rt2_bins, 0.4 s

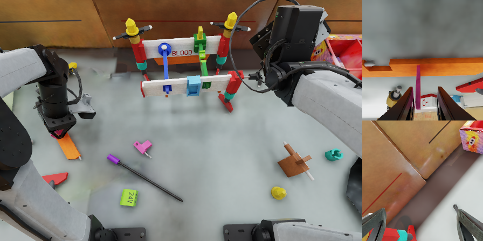R 461 -258 206, 81 -38 -45, -58 -66 -49, 81. L 297 375 47, -32 38 -87, -78 -63 1, 28. Camera 80 6 553, 43 -1 -90, -3 -100 0

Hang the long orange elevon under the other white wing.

0 128 128 128 128 128 128 41 127 129 125 128 129 128 247
